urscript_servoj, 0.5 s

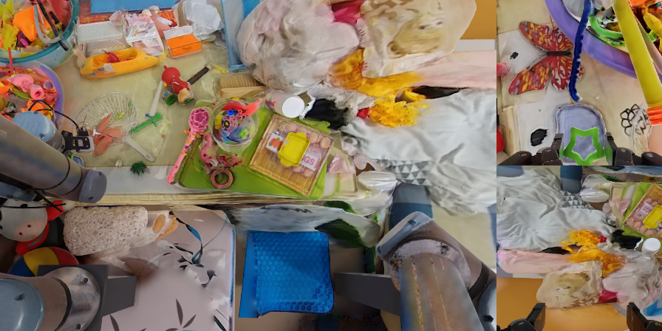R joints 45 -127 110 -95 -71 -41, 376 -478 634, 49 -2 -87, -1 100 -2, 87. L joints 80 -52 144 -183 -70 95, 389 577 68, 8 32 -94, 97 -24 0, 48. Camera 80 4 958, 31 0 -95, 0 -100 0
servoj([0.7928, -2.2141, 1.9126, -1.6565, -1.2308, -0.7205]) # right
rq_move(2) # right
servoj([1.3969, -0.9145, 2.5059, -3.1906, -1.2271, 1.6603]) # left
rq_move(116) # left

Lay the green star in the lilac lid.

rq_move(0) # right
servoj([1.4204, -0.8361, 2.4856, -3.2564, -1.2288, 1.6837]) # left
rq_move(233) # left
